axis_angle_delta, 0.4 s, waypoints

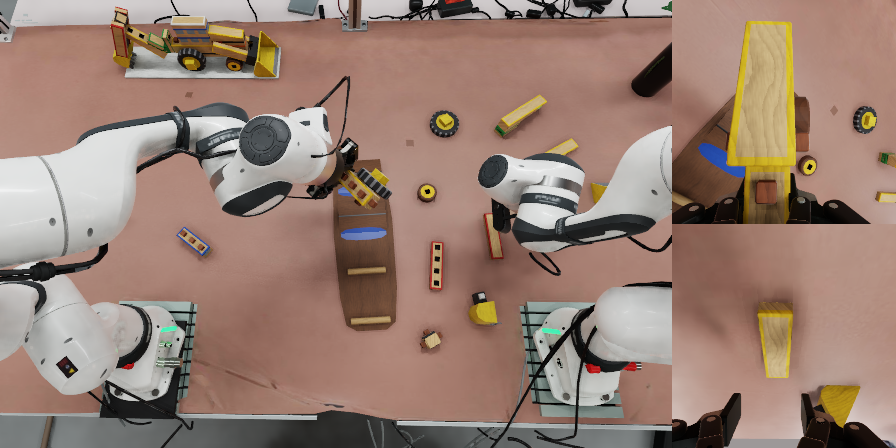R 284 -509 84, -4 -70 -71, 100 -6 0, 54. L 322 30 270, 29 -30 -91, 65 -63 42, 32. Camera -49 27 1057, 31 3 -95, 0 -100 -3

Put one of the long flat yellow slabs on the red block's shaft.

right position: 0.0 -2.2 -1.9; rotation: 0.40 -0.91 -0.10 0.1; gripper: 5.3
left position: 0.0 0.0 0.0; rotation: -0.56 -0.62 0.54 0.1; gripper: 0.0
